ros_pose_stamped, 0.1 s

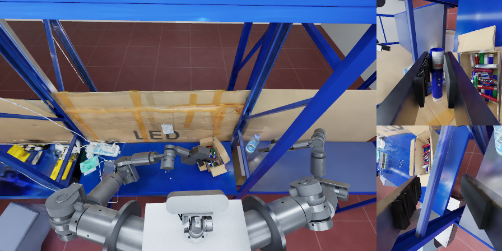R 389 -463 260, 24 64 -73, 26 -77 -59, 42. L 346 -139 233, 0 -80 -60, 0 60 -80, 14. Camera -128 36 1299, 57 -4 -82, -4 -100 1
right_pose: {position: {x: 0.3891, y: -0.4627, z: 0.2600}, orientation: {x: -0.926, y: -0.085, z: -0.158, w: 0.331}}
right_gripper: {position: 0.0417}
left_pose: {position: {x: 0.3463, y: -0.1385, z: 0.2328}, orientation: {x: -0.003, y: 0.895, z: -0.446, w: 0.000}}
left_gripper: {position: 0.0135}

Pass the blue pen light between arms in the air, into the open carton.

right_pose: {position: {x: 0.3891, y: -0.4626, z: 0.2601}, orientation: {x: -0.926, y: -0.084, z: -0.158, w: 0.331}}
right_gripper: {position: 0.0404}
left_pose: {position: {x: 0.3427, y: -0.1501, z: 0.2393}, orientation: {x: 0.001, y: 0.887, z: -0.462, w: -0.002}}
left_gripper: {position: 0.0102}
